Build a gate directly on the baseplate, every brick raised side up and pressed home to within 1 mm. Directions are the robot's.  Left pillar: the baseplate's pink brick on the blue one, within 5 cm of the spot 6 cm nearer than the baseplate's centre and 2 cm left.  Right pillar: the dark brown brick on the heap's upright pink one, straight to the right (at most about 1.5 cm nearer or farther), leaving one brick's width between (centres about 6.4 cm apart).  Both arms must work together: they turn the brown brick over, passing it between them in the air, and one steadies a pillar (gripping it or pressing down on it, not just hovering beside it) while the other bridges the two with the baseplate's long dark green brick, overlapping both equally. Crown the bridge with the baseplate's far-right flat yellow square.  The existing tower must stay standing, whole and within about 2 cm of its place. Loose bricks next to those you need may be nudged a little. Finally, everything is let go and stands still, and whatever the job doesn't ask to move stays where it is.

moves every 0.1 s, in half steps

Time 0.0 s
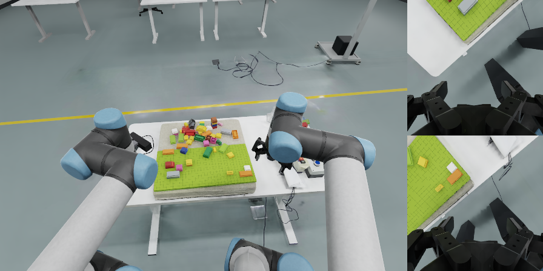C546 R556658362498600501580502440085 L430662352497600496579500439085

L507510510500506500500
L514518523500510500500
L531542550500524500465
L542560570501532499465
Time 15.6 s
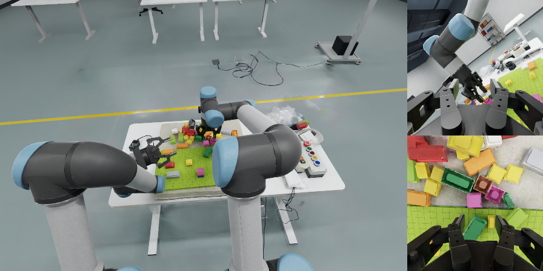C546 R499703442500600499599500512050 L461665397587501550536567435050

R468524545501488499500 L494494503
R485510517
R491506508
hold
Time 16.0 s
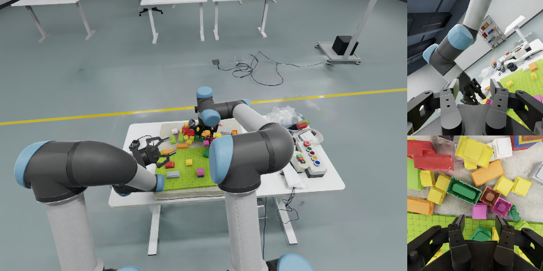C546 R497705446500600500599500515050 L461665397587500550537567436050

R497498503
hold
hold
R497498503
R497498503
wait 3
R502502490500500500488
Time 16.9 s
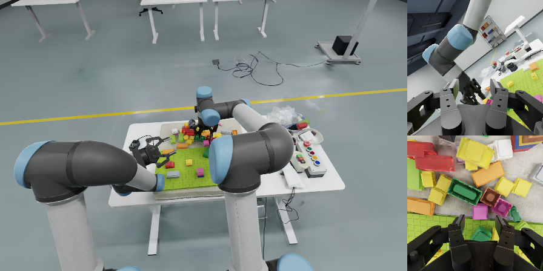C546 R496705446500600500599500516050 L461664397587500550537567436050

R505502482500498500488
R505500476500498500490
R505496479
R503514486
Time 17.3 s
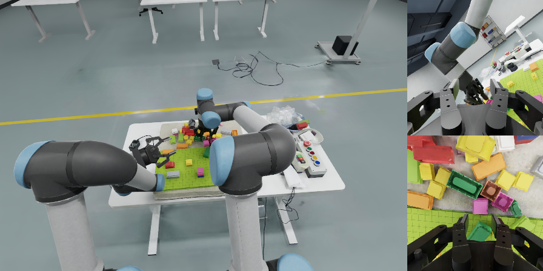C546 R497706443500600500599500517039 L461664397587500550537567436050

R503534494
R501550499
R501552499
R503542497
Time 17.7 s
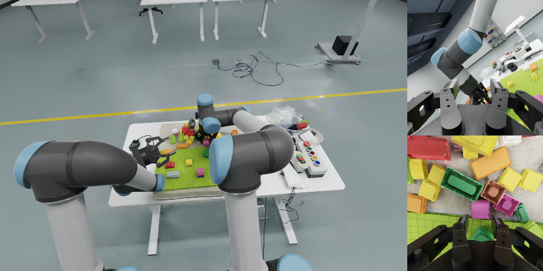C546 R497714442500600500599500517039 L461664397587500550537567436050

R503532497
R502518496
R502510496
R503506497
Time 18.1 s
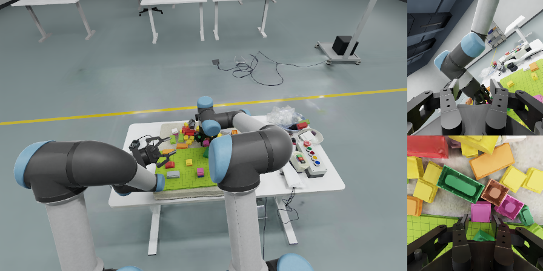C546 R497716442500600500599500517039 L461664397587500550537567436050

R503504497
hold
hold
hold
R501502499500500500462
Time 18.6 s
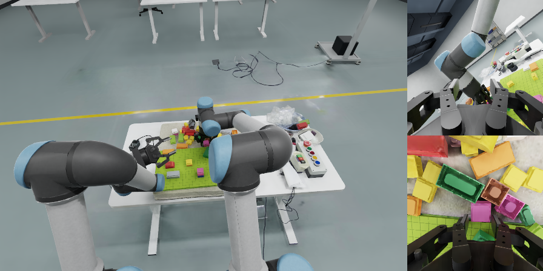C546 R497717442500600500599500517037 L461664397587500550537567436050

R501500499500500500462
R501500501500500500464
R501500501500500500471
R501500501500500500471
R503498500500500500471
R501498499
R501498499
R501498501
hold
R501496501
R501494501
R501488501
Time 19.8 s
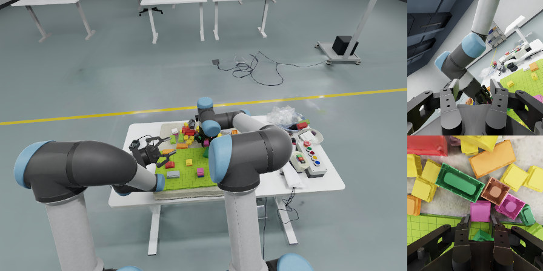C546 R497717442500600500599500517030 L461664397587500550537567436050

R501480501
R502442496501506501490
R502410490501512501490
R504414460501542501490
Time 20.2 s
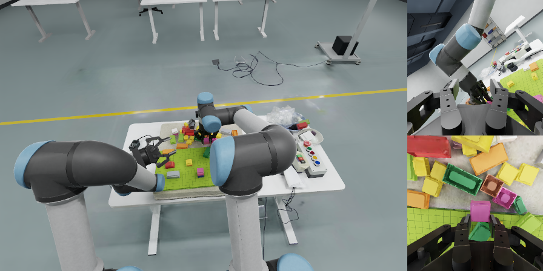C546 R497707440500600499599500511030 L461664397587500550537567436050

R506444436501570501490
R507474415503590500490
R505484412503592500490
R505492410500590500490
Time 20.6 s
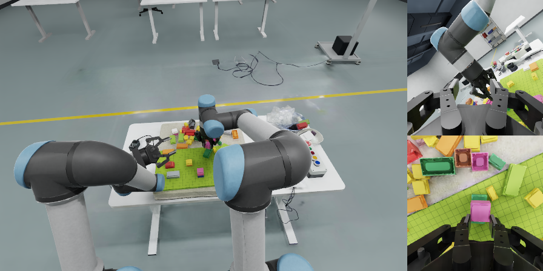C546 R499703425500600500591500459030 L461664397587500550537567436050

R505494410501590501490
R505496410501592501490
R505494410503592500490
R505496410500590500490
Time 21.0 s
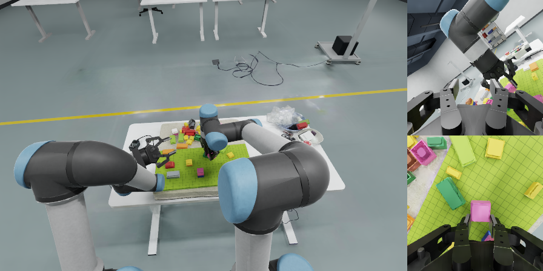C546 R501703410500600500559500419030 L461664397587500550537567436050

R503500408500590500490
R503526425501574501490
R501550441503560500490
R499558470501530501490
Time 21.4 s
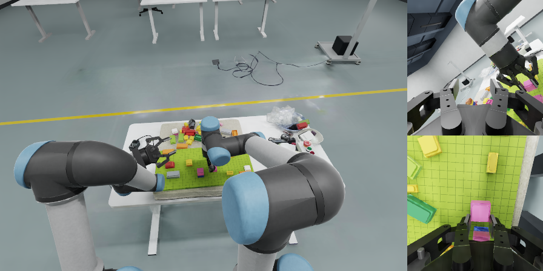C546 R502709395500600500511500401030 L461664397587500550537567436050

R497550489500514500490
R499530501
R500518500
R499508499
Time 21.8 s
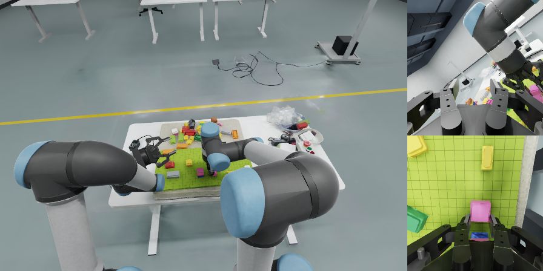C546 R502714394500600500508500400030 L461664397587500550537567436050

R499508499
R499506499
hold
hold
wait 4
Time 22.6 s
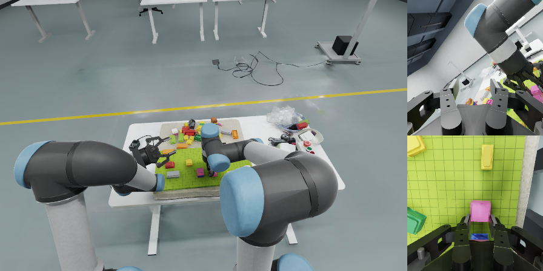C546 R502715394500600500508500400030 L461664397587500550537567436050

R499500501500500500521
R499500501500500500521
R500500500500500500521
R500498500500500500513
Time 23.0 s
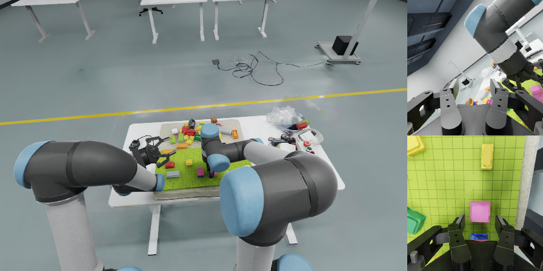C546 R502715394500600500508500400050 L461664397587500550537567436050

hold
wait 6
R499480501
R499462501
R499442537501506501500
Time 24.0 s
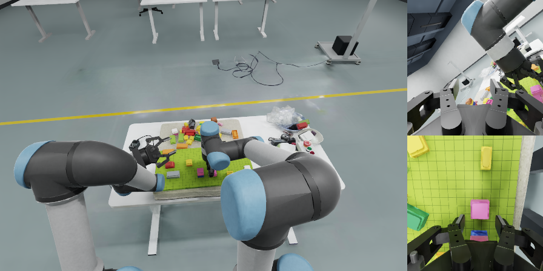C546 R502711394500600500508500400051 L461664397587500550537567436050

R498434571501512501500
R499454615500520500500
R500480630499524499500
R501502643500528500500
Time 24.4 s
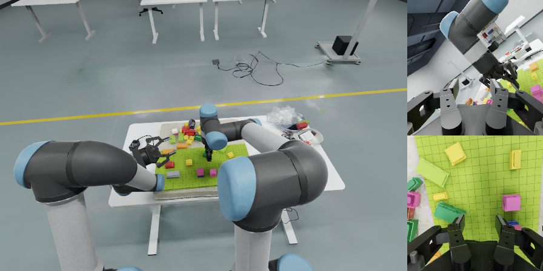C546 R501703411500600500498500400051 L461664397587500550537567436050

R503504642500528500500
R503508642500528500500
R504510643499528499500
R504512629500524500500
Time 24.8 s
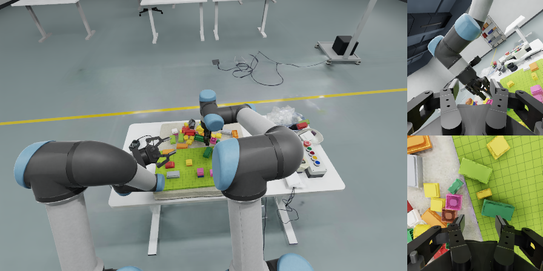C546 R500704437500600501480501402051 L461664397587500550537567436050

R505512615497522500500
R505510578499516501500
R504510554499512499500
R504508521
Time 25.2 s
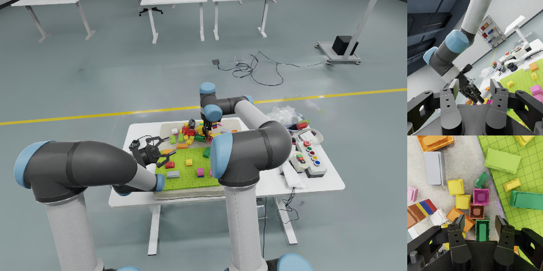C546 R500705454500600501469501405051 L461664397587500550537567436050

R504506510
R503504500
R503504500
R503504500
R503506500
R503506500
R503504500
R503506500
R503506500
R503504500
R503506500
R503506500
R504522502499498501492
R504540502499498501492
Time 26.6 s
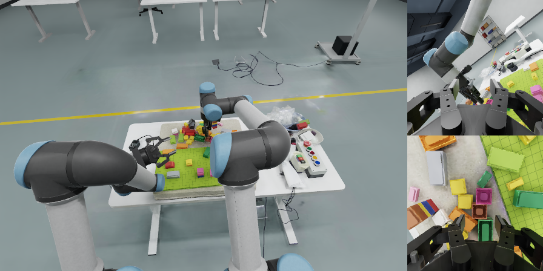C546 R500706455500600500470500405046 L461664397587500550537567436050

R504552502500498500493
R504554499
R504544499
R503536497
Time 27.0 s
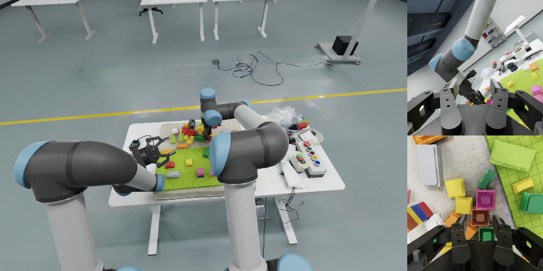C546 R501713455500600501470501405043 L461664397587500550537567436050

R504522499
R503516497
R503510497
R504510499
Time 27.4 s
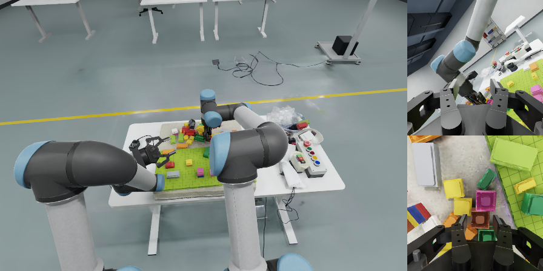C546 R501715455500600501470501405043 L461664397587500550537567436050

R503506500
R503504500
hold
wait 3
R501500501500500500488
